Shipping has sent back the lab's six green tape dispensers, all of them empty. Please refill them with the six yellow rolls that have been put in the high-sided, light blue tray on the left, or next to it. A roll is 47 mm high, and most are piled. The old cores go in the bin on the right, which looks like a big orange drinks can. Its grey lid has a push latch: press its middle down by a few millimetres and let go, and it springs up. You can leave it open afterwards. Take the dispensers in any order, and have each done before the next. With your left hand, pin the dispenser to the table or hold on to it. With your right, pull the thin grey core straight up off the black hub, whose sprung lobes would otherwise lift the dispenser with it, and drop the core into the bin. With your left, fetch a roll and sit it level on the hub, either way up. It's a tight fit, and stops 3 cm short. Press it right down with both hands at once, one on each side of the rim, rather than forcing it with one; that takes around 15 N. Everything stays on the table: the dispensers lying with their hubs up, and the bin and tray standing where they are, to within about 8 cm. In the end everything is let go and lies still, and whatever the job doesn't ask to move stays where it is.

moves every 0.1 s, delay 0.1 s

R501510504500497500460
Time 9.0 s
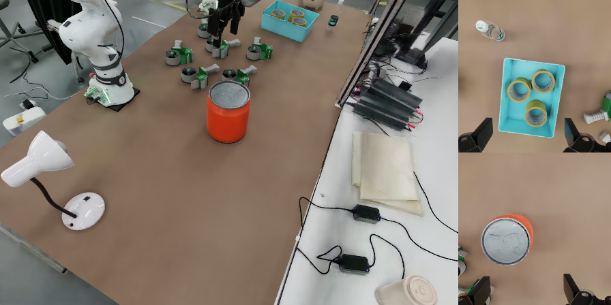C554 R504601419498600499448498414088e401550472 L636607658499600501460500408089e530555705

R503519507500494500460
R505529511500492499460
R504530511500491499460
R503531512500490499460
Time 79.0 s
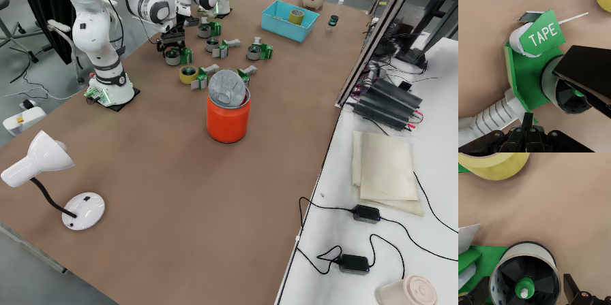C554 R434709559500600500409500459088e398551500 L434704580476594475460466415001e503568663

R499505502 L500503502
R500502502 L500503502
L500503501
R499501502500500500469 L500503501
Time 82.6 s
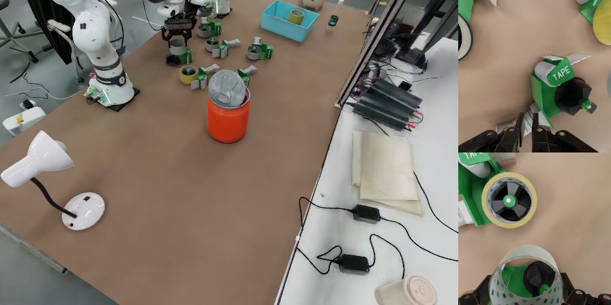C554 R447686545498600496404497471081e369548494 L453692585478595478458470414015e513559678

R522489475497505501490 L534497499502500498512
R521489475497506501490 L534497500502500497500
R520489474497506501490 L533497500502501497500
R521488474496505501490 L533497500502501498500
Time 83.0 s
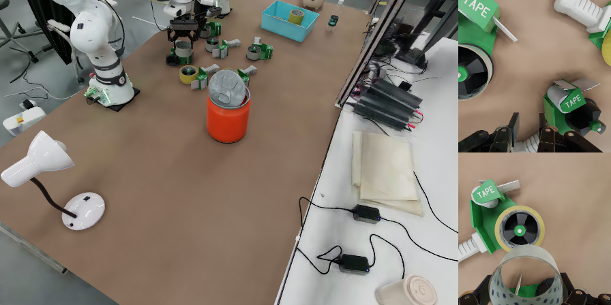C554 R455682534496600493402494479081e370548494 L468692584482596481456474414029e517558681

R522488475497505500490 L533498501503501498500
R521489475497506501490 L534498502503501498500
R521490474497506501490 L533497502503501497500
R522489475496506501490 L533497502502501497500
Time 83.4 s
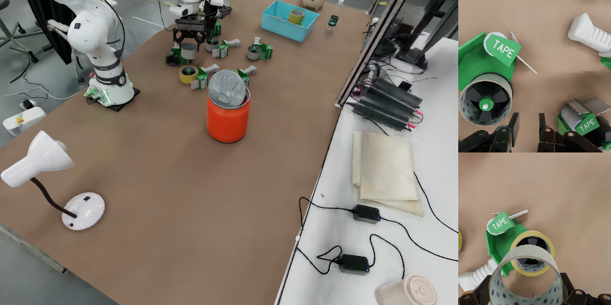C554 R464677523495599489401493487081e372548494 L482691585485598485454480414029e519557684

R522489475496505500490 L533498503502501497500
R520489475496505501490 L533498504503501498500
R521489474497506501490 L534498506503500498500
R522489475497506501490 L533497506502500497500
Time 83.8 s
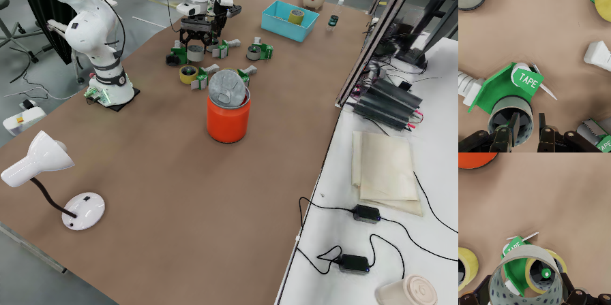C554 R473673513493599485400492496081e376548494 L497690586489599489452485413029e521556687

R522489475497506500490 L532498507502501497500
R521489475496506500490 L532498508503501497500
R521489474496505500490 L533498508503501498500
R521490474496505501490 L534498509503501497500
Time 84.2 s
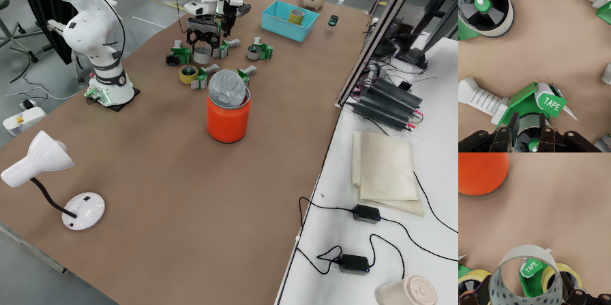C554 R482668502492598482400493505081e382547492 L511689589493599493451490413029e521555690

R521490474497506501490 L532498510502501497500
R522488474497506501490 L532498511502501497500
R522488474496506500490 L533499513502501498500
R521489475496506500490 L532499514502501498500
